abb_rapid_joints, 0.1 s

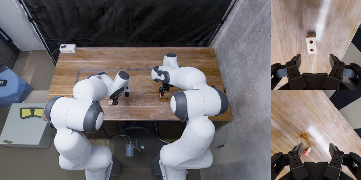R joints -3 16 6 -125 -1 123 92, 477 -229 118, -31 -1 -95, -69 69 22, 60. L joints 1 8 -18 -142 29 137 -4, 429 166 103, -5 31 -95, -99 -15 0, 62. Camera -91 2 1246, 46 0 -89, -1 -100 0
T_ROB_R: MoveAbsJ [-3.2,15.9,5.7,-125.1,-1.4,123.2,91.8], vmax, fine, tool0;
T_ROB_R: g_MoveTo 59.6;
T_ROB_L: MoveAbsJ [1.4,8.0,-18.1,-141.8,28.9,137.4,-3.7], vmax, fine, tool0;
T_ROB_L: g_MoveTo 61.8;

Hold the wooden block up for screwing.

T_ROB_R: MoveAbsJ [-2.6,19.7,5.3,-121.4,-2.6,121.3,94.7], vmax, fine, tool0;
T_ROB_R: g_MoveTo 59.9;
T_ROB_L: MoveAbsJ [0.6,12.1,-17.7,-139.6,32.3,137.5,-7.6], vmax, fine, tool0;
